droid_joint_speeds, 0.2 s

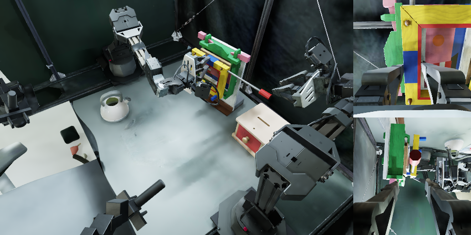R joints -86 -17 21 61 91 -98, 235 -257 319, -14 86 -49, -98 -19 -4, 36. L joints -5 34 -19 84 103 -16, 170 5 277, 99 15 -4, -4 1 -100, 25. Camera -311 -529 794, 35 55 -76, 84 -55 -1

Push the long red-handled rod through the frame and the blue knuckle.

[0.00, -0.01, 0.12, 0.00, -0.05, -0.09, 0.41, 0.00, 0.00, 0.00, 0.00, 0.00, 0.00, 1.00]
